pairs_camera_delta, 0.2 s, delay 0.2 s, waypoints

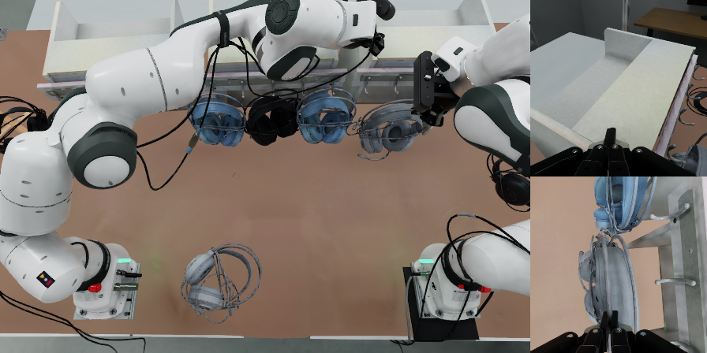R 388 -169 807, -10 13 99, 6 -99 13, 7. L 281 -343 781, 73 -17 67, 49 81 -32, 0. Camera 1048, -1 -36 -93

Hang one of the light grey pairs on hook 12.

R: position x=-1 y=-8 z=-9 rotation rx=+0.5 ry=+0.3 rz=-0.1 grip=-7 | L: position x=+9 y=+13 z=+23 rotation rx=+0.1 ry=-1.2 rz=+0.6
